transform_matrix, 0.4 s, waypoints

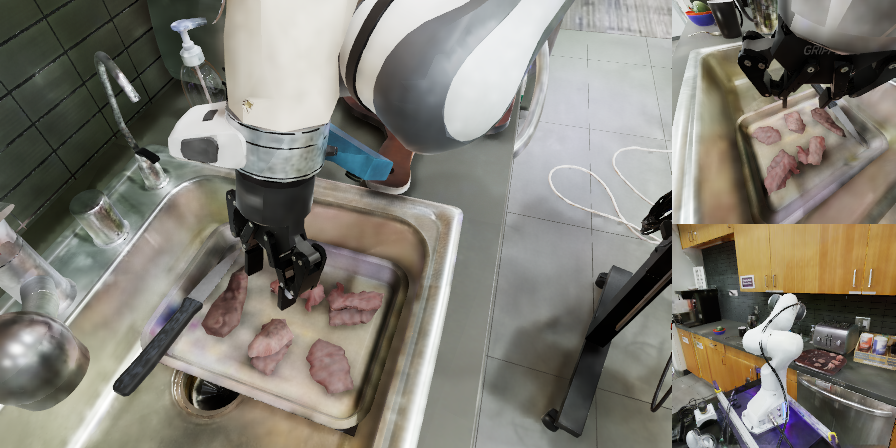R 478 648 7, 5 28 -96, 97 -24 -2, 59. Camera 252 797 422, 39 -49 -78, -83 -56 -7
matrix: 0.236 0.970 0.051 0.478 0.928 -0.241 0.284 0.648 0.288 -0.019 -0.958 0.007; gripper: 0.059

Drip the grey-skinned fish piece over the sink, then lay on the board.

matrix: 0.208 0.977 0.053 0.474 0.939 -0.215 0.270 0.651 0.275 -0.007 -0.962 -0.012
